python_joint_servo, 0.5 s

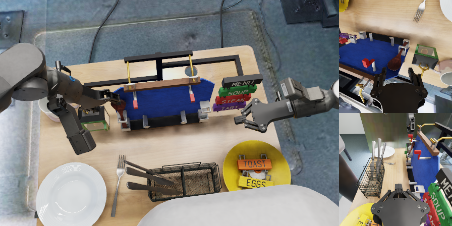R joints 28 72 -55 -94 51 -16 64, 316 -166 217, -1 95 -32, 100 1 1, 0. L joints -110 59 121 -107 13 -37 -45, 401 168 231, 13 -35 -93, -4 93 -36, 57. Camera 96 43 912, 36 -5 -93, -13 -99 0
right.servo_j([0.495, 1.252, -0.957, -1.643, 0.898, -0.285, 1.114])
right.gripper.move(0.000)
left.servo_j([-1.915, 1.031, 2.107, -1.862, 0.235, -0.648, -0.789])
left.gripper.move(0.057)

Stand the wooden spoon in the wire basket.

left.servo_j([-1.904, 1.042, 2.101, -1.889, 0.265, -0.597, -0.764])
left.gripper.move(0.058)
